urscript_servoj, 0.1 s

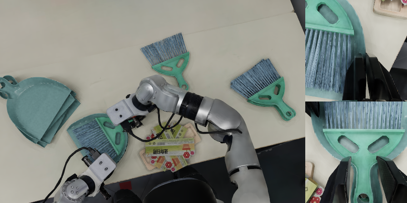R joints -82 -20 72 32 31 18 63, 284 80 52, -25 58 -77, 93 37 -2, 33. L joints 16 76 -4 -45 -42 35 -24, 178 131 31, 32 -58 -75, -87 -49 0, 3. Camera 88 38 937, 26 -6 -96, -23 -97 0
servoj([-1.4340, -0.3457, 1.2527, 0.5565, 0.5372, 0.3143, 1.1065]) # right
rq_move(154) # right
servoj([0.2794, 1.3327, -0.0666, -0.7902, -0.7408, 0.6074, -0.4128]) # left
rq_move(245) # left

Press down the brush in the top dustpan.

servoj([-1.4338, -0.3023, 1.2530, 0.5648, 0.5358, 0.3420, 1.0635]) # right
rq_move(155) # right
servoj([0.2701, 1.3284, -0.0732, -0.7794, -0.7523, 0.6011, -0.4146]) # left
rq_move(255) # left
